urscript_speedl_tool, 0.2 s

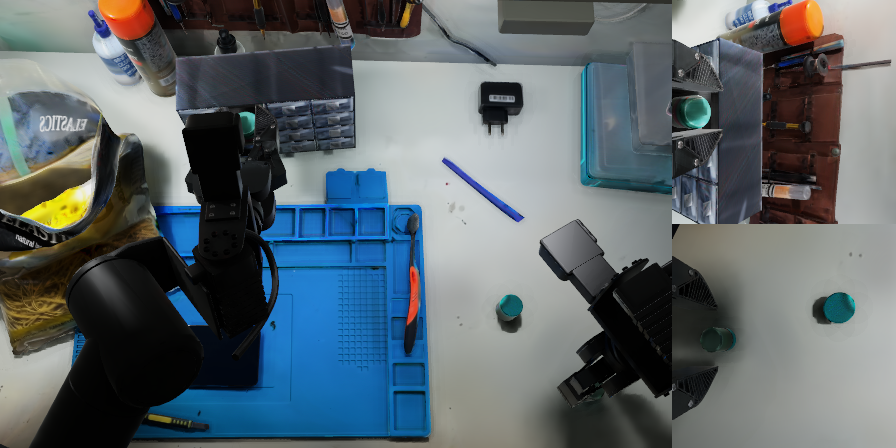R 276 805 72, 7 99 -12, 87 0 49, 52. L -130 699 349, -7 47 88, 100 0 8, 38. Camera 867, -3 95 30, 100 3 0

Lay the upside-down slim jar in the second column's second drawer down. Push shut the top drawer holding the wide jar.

speedl(in_tool([0.004, -0.004, 0.082, 0.00, -0.01, 0.00]), a=5) # right
rq_move(150) # right
speedl(in_tool([-0.037, -0.004, -0.098, 0.01, 0.17, -0.02]), a=5) # left
rq_move(189) # left
